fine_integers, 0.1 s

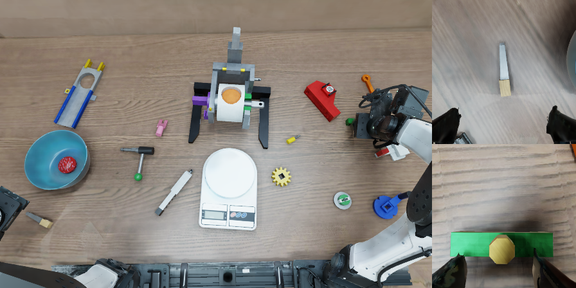R 397 -402 33, 48 -4 -88, -9 -100 -1, 43. L 146 505 133, 13 22 -97, 87 -50 0, 63. Camera 65 26 792, 35 0 -94, -3 -100 -1
39736,-40170,3254,30247,-1417,7687,4343,14646,50525,13349,-25890,-15003,-3404,6265

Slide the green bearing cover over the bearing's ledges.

40717,-40478,4009,30009,-1638,8038,4338,14650,50531,13356,-25887,-15001,-3410,6364
